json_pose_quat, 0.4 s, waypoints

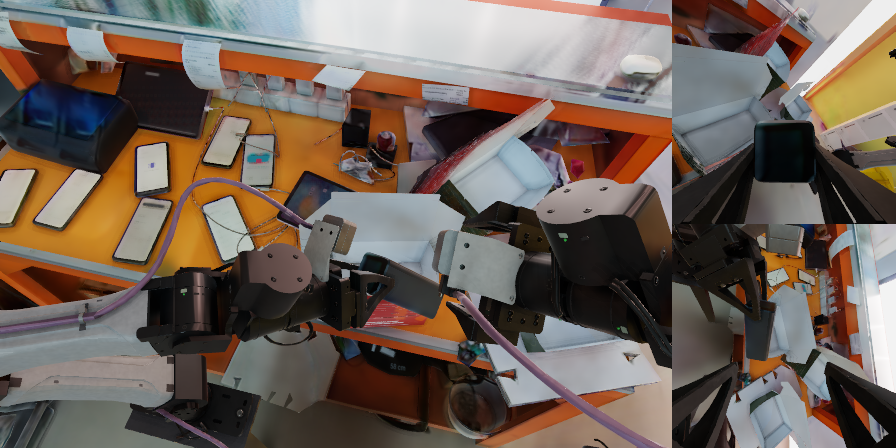R 165 -57 377, 45 56 -70, 85 -2 52, 90. L 170 50 288, 61 -69 -39, -44 -70 56, 55. Camera -97 37 812, 54 12 -83, 22 -97 0
{"right": {"position": [0.165, -0.057, 0.377], "rotation": [0.016, -0.601, -0.698, -0.390], "gripper": 0.090}, "left": {"position": [0.170, 0.050, 0.288], "rotation": [0.376, 0.831, -0.079, 0.403], "gripper": 0.055}}

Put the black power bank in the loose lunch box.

{"right": {"position": [0.167, -0.058, 0.383], "rotation": [0.009, -0.597, -0.694, -0.402]}, "left": {"position": [0.178, 0.049, 0.330], "rotation": [0.422, 0.787, -0.045, 0.447], "gripper": 0.014}}
